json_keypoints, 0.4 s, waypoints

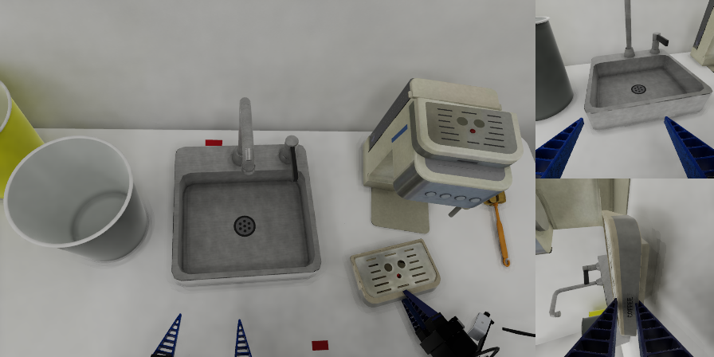R 231 -178 52, 89 37 -28, -28 -5 -96, 23. L 192 234 142, 96 -11 -25, -13 -99 -4, 103. Camera 158 192 827, 41 -10 -91, -4 -100 9
{"right": {"points": [124.2, -222.1, 85.5, 236.7, -177.2, 72.2, 224.5, -179.3, 31.2]}, "left": {"points": [76.2, 247.6, 171.8, 183.7, 172.9, 139.1, 199.5, 295.2, 144.5]}}

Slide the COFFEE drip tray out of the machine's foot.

{"right": {"points": [105.8, -187.9, 78.2, 198.5, -116.6, 49.6, 192.6, -119.4, 30.6]}}
